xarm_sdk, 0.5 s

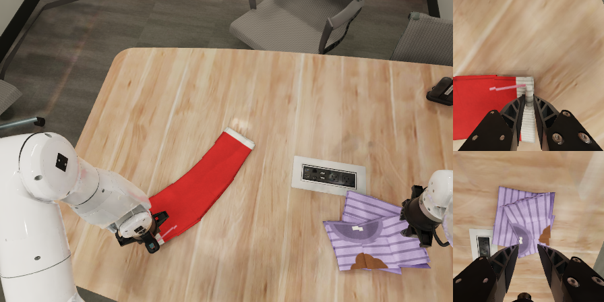R 419 -444 191, 0 0 -100, -100 -9 0, 34. L 282 223 39, 0 -1 -100, -72 70 0, 12. Camera 90 -53 1054, 45 10 -89, 21 -98 0
right.set_servo_cartesian([418.8, -444.3, 190.5, -180.0, 0.0, -84.9])
right.set_gripper_position(356)
left.set_servo_cartesian([281.9, 222.9, 39.4, -179.9, -0.3, -134.1])
left.set_gripper_position(122)

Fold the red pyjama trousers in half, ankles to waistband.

right.set_servo_cartesian([418.7, -444.1, 190.5, -179.9, -0.1, -85.0])
right.set_gripper_position(353)
left.set_servo_cartesian([304.5, 299.7, 39.9, -179.8, 0.0, -146.4])
left.set_gripper_position(0)
